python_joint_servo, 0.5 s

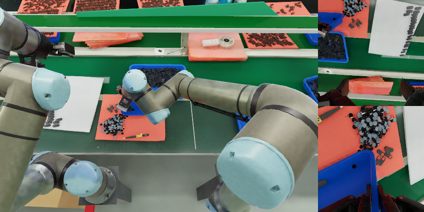R joints 132 -79 116 -152 -95 67, 369 173 151, 36 22 -91, 36 86 35, 12. L joints 73 -128 111 -102 -82 -16, 367 371 436, 49 0 -87, -2 100 -2, 87. Camera -109 39 943, 47 -1 -88, -3 -100 0
right.servo_j([2.298, -1.373, 2.028, -2.657, -1.655, 1.161])
right.gripper.move(0.012)
left.servo_j([1.270, -2.229, 1.941, -1.789, -1.434, -0.279])
left.gripper.move(0.087)

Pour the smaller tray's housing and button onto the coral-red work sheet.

right.servo_j([2.496, -1.294, 2.212, -3.217, -2.022, 1.152])
right.gripper.move(0.000)
